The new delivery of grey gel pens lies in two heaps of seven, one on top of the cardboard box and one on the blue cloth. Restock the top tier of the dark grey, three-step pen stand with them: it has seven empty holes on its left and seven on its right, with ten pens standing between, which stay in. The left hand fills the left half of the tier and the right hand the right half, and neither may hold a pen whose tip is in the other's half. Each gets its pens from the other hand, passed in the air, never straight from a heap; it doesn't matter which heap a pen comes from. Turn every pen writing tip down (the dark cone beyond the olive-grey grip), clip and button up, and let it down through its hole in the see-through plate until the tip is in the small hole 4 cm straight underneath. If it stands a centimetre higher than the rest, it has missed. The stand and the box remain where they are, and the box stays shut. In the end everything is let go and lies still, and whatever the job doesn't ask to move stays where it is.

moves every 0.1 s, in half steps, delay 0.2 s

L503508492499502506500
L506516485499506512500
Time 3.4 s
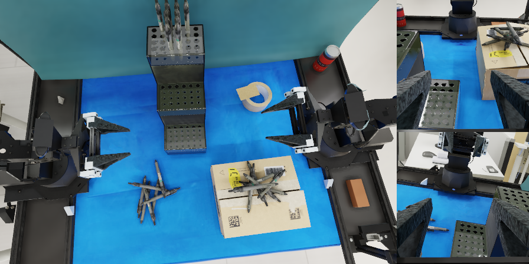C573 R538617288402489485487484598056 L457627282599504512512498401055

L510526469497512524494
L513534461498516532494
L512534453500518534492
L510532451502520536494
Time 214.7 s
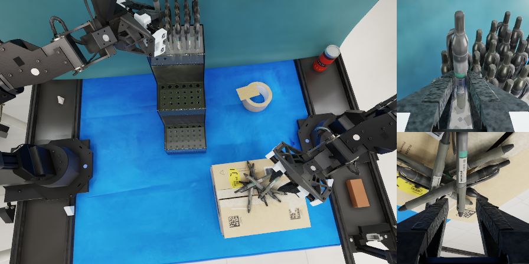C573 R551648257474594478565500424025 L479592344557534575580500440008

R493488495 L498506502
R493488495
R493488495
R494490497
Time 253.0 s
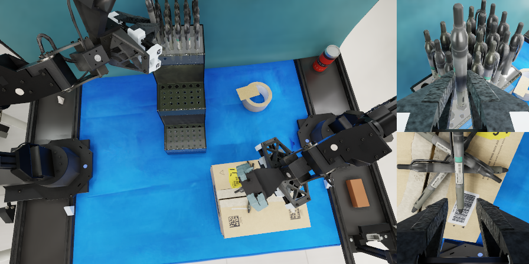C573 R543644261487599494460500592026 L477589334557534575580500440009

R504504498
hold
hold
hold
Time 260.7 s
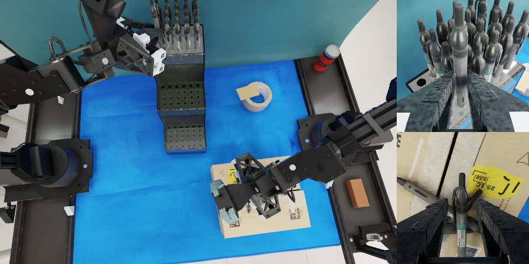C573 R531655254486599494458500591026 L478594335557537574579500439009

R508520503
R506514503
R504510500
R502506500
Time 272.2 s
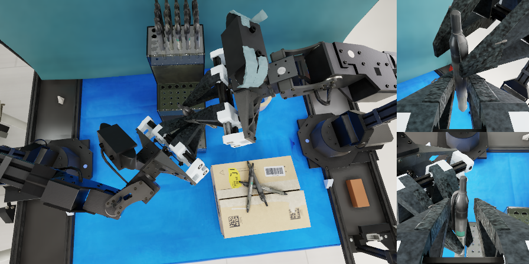C573 R493587283413548490489501599022 L502594287568497574568464436008

R528486505
R548486500496504496500 L495500507498498502493
R561488495491506493500 L494500515498498504493
R558520483480510484500 L487500529499496510493
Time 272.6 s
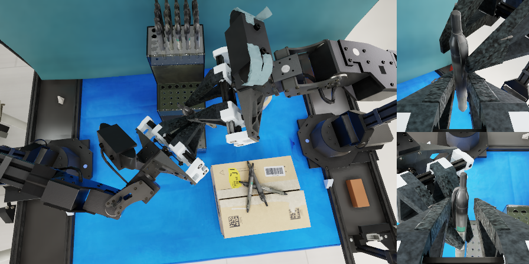C573 R496586284413548490490501599022 L502595287567497574568464437008

R550544468473510477500 L479496546498492514493
R545560463471512472500 L471492557498490514493
R543564461471514472500 L471492559496492514493
R545562461473516473500 L469492557496492516493
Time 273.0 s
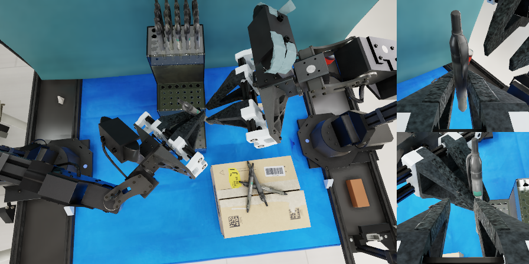C573 R504588282417555490498515599022 L500595291566502575572468438008

R545562463475518471500 L470498553496494516493
R547562463477518471500 L468498551496494516493
R546562465477518471500 L466498550496494516493
R546562465477520471500 L466496550496496516493
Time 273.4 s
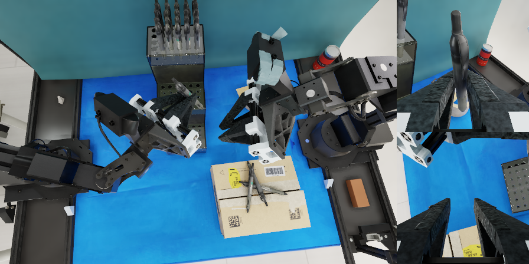C573 R510598277425565488513532594022 L496594299562509578577474442008

R546560467479522471500 L464500550496496516493
R546562465481522470500 L462500550496496514493
R546558467483524470500 L462502546496498516493
R544560469485524470500 L461500544496498516493
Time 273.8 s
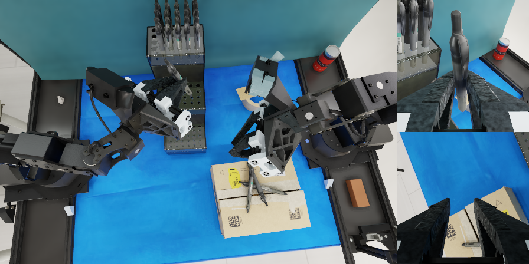C573 R517607271435575487532543584022 L491593307559516579580480444008

R542560469487526470500 L461500542496500514493
R538562470489526471500 L459498541496500514493
R538564470492528469500 L459500540496500514493
R536562472494528469500 L459498540496502514493
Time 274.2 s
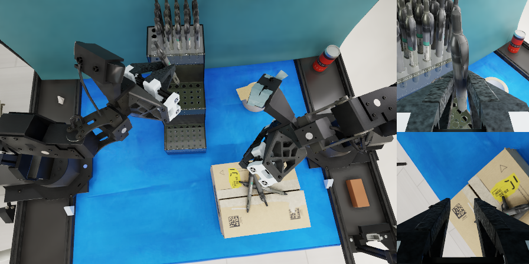C573 R523615266446583487553546571022 L485592314557523579582486445008

R533562474496528469500 L457498537497502512493
R531560473495530471500 L458496535499502512493
R531560475498532470500 L458496533499504510493
R529560477500532470500 L458496529499504510493
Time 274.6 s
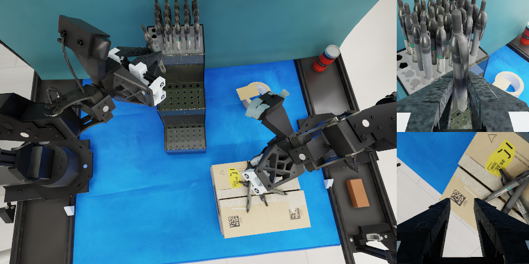C573 R528623262458590490573540555022 L478591320556528578582491444008

R527556475501532472500 L454492529499506508493
R525552477503532474500 L457490527499506508493
R523548475503532474500 L459492527501506508493
R521542478505534476500 L472496547502504504493
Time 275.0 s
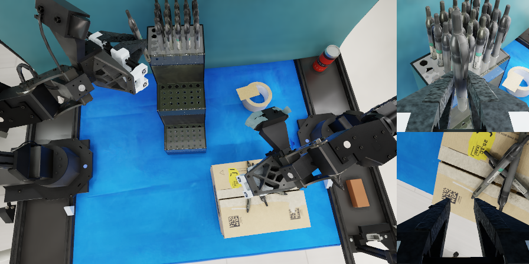C573 R531631259470595494587530538022 L472588324556531577581496442008

R517536478507534479500 L486500567
R516534480508532481505 L501508579
R514528484508526483505 L514510572
R512522485508522487500 L519508559
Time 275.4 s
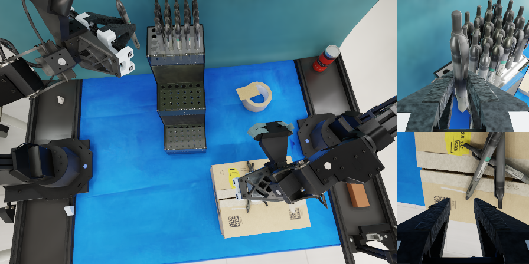C573 R534638255483598500597517516022 L466586331558532575579499439008

R509514491505512491500 L514502536
R509512491507512493500 L515502528
R511514491507514491500 L519506526
R511512491507514491500 L519506526
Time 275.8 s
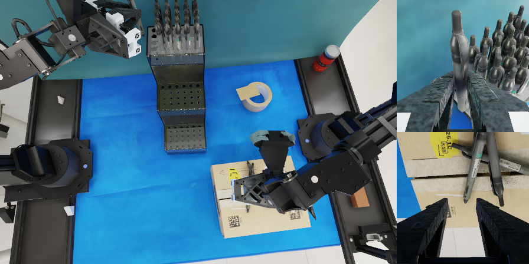C573 R534643253491600505600509501026 L468588342557532575580499440008

R511510493507512493500 L513504524
R509508493507510495500 L512504521
R509506493505506495500 L506500517
R509506495507506495500 L506500515
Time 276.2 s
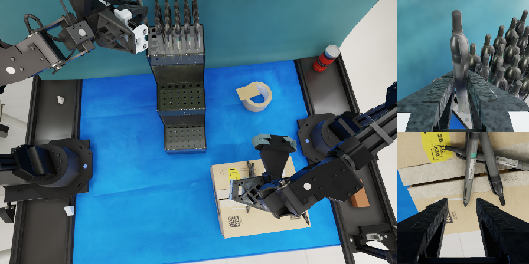C573 R535645252496600508600505492026 L471589345557533575580499440008

R509506495507508495500 L508500517
R509506493507508495500 L510502519
R511506493504506496500 L508500517
R509504495 L505496511
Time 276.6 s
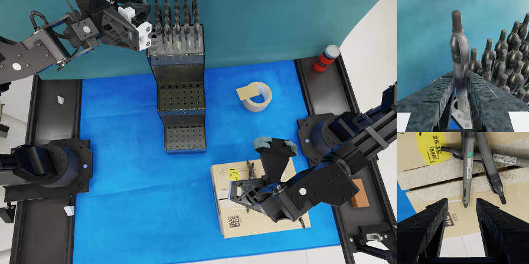C573 R535645252499599510599503487026 L472590347557533575580499440008

R508502497 L501498508
R510502497 L501496508
R508502497 L499496508
R508502497 L501498506
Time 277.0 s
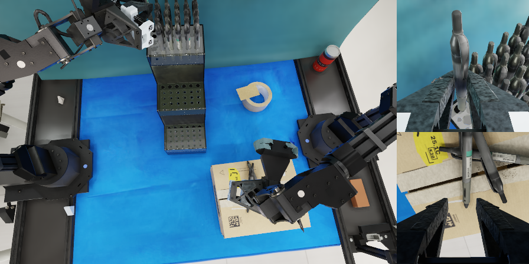C573 R535646251500599511599502484026 L473590348557533575580499440008

R508500499 L500498504
R506502503
R504500502
R502502502
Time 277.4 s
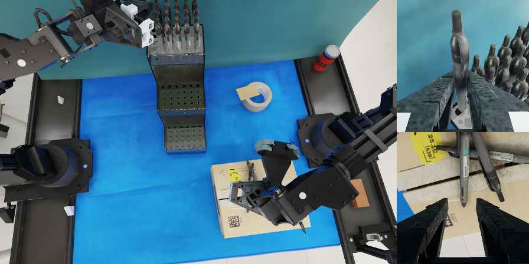C573 R536646251500599511599502484026 L473590349558532575580499440008

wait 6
R500506498 L500506502500502504493
R502512496 L502510502501502508493
R500512496 L500510504
R501514494 L500510504
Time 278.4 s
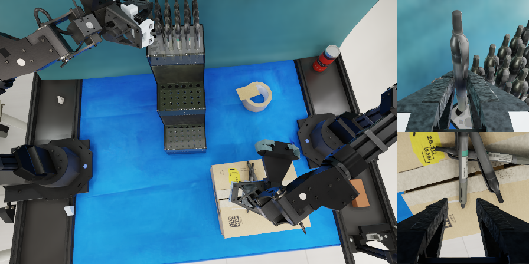C573 R536646251500599512599502484026 L473590349558532575579500439008

R499516494502500498500 L498510502
R498516496 L500512502
R499514494 L498516502
R499514494 L498520500
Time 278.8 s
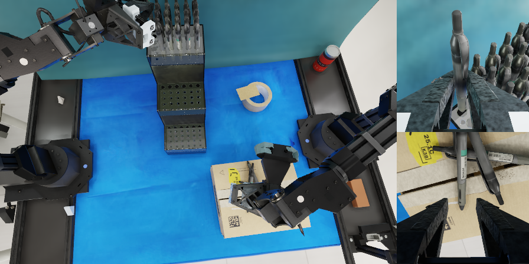C573 R536649250501599512599501484026 L473591349558533575579502439008

R499514494 L498522500
R499514494 L498518500
R501516494 L498516500
R498514496 L498514500
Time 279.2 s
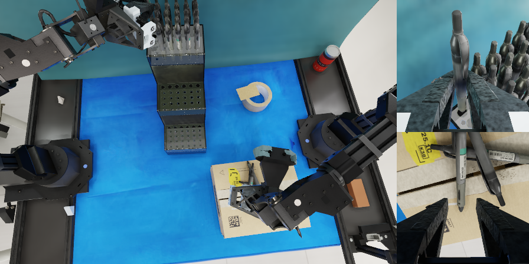C573 R536651249501599513599501485026 L473591349558532575579502439008

R498510498 L498512500
R498504498 L498514500
L498510500
L498508500
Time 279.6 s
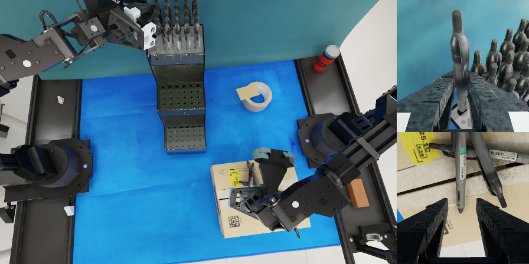C573 R536652248501599513599501485026 L473592349557533575579502439008

L500504500
hold
hold
hold
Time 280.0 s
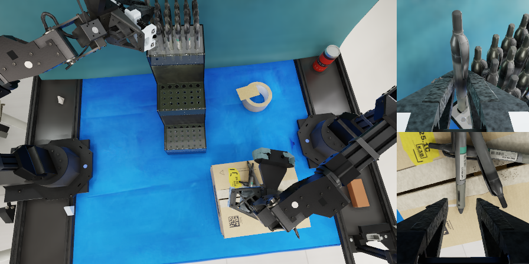C573 R536653248501599513599501485026 L473593349557534575579502439008

R500506498 L498502500
R498512496 L500506500
R501510494 L500506500
R501512494 L500506500
R501514494 L500508498
R498512496 L500506500
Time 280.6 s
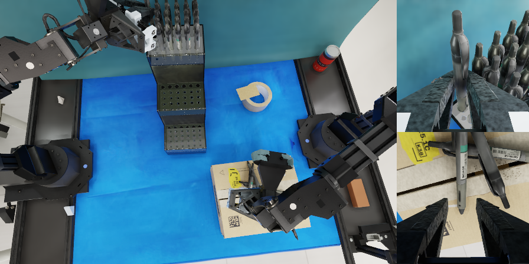C573 R536654247501599513599501484026 L473594350557534575579502439008

R501512494 L502508498
R501514494502498502500 L500508500
R500512496 L500510498
R500510496 L500512498
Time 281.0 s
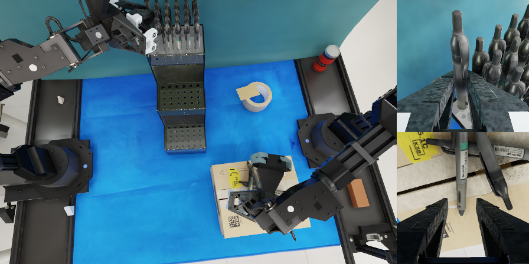C573 R536657247501599513599501484026 L473596350557534575579502439008

R500510500 L500512498
R502510502 L500508498
R502510502 L500510498
R502512504 L500512500
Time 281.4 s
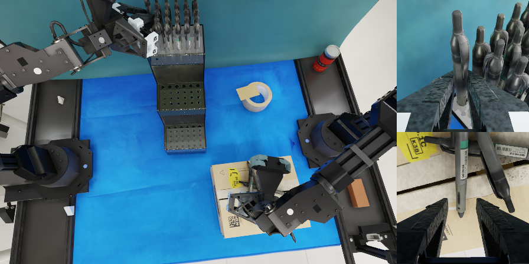C573 R536658246500599513599502485026 L473599350557534575579502439008

R500510504 L500512498
R500512502 L498510500500498500493
R498514504 L500512498
R498512502 L500512498
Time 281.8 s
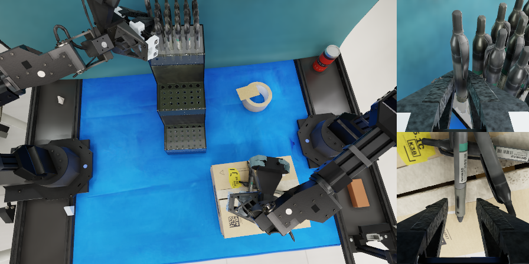C573 R536660246500599513599502485026 L473601350557534575579502439008

R498508502 L502514496
R500502504 L502516498
R500502504 L502514498
R498500504 L500508498
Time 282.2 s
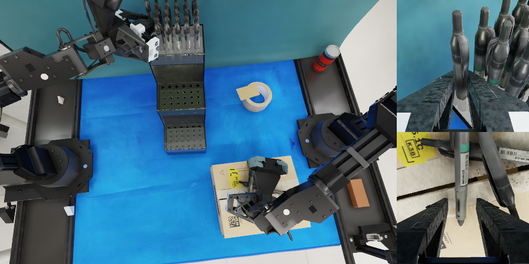C573 R536662246500599513599502486026 L473603350556534576580501440008

L500506498
R500500504 L500504498
L502504498
L502504498
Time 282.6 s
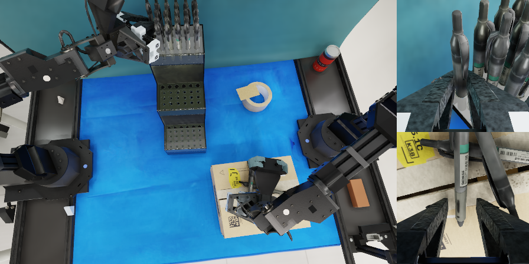C573 R536662246500599513599502486026 L473604350556534575580501440008

L500502498
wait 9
R498500502498502500500 L500502500500500500514
R498502504 L498502500500500500509
R498502504 L500500500500500500506
R500502502 L502494500
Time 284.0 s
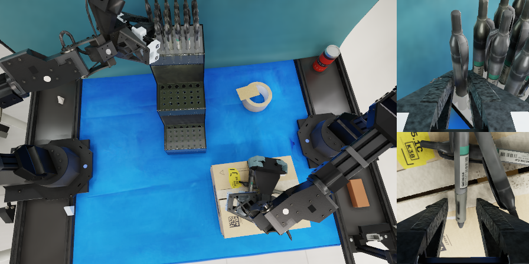C573 R536663246500599513599502485026 L473605350556534575580502440013

R500502500498500498473 L502494498
R502502500498500498473 L504492498
R502502500500500498487 L502492500
R502500498500500498492 L502494500
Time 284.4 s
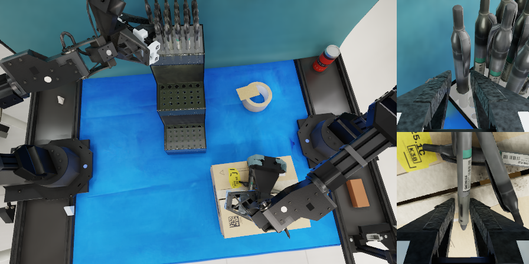C573 R535663247500599513599502484011 L473605350556535575580502440017

R502500500500500498492 L502494500
R502502500500500498492 L502494500
R500488500 L493492491
R500476498 L486490480
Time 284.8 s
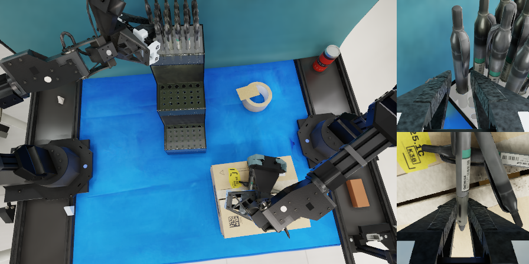C573 R535663247501599513599501484008 L473605349556535575580502440017

R496454496498498502492 L473488457
R491436493496496504492 L463494437
R482434498493486509492 L469498424
R477444503490478513492 L477504419
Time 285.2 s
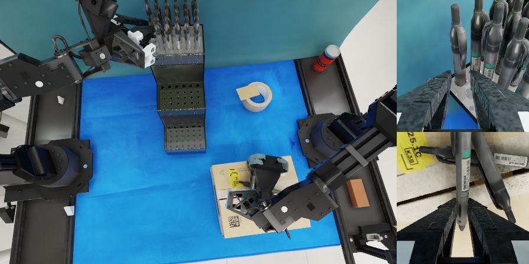C573 R536660247503599514599499484008 L470603345556533576580502440017

R477458505490480513492 L486510434
R470460513488476517492 L498514449500498502500
R466460516488468521492 L507516461
R463458520487462525492 L516518464498496502500
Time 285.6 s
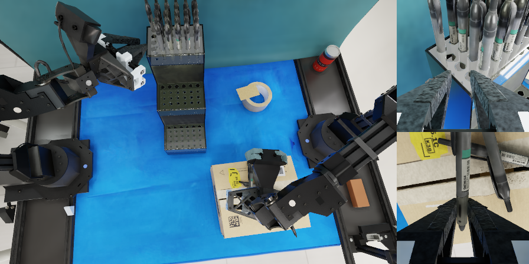C573 R534653248498599510600502497008 L468601332557533575579500439017

R469464527491462523492 L524520467498496502500
R471464527493462523492 L526518471500496500500
R471462527493462523492 L527510473500496498500
R471462527497462526492 L527506473502496496500
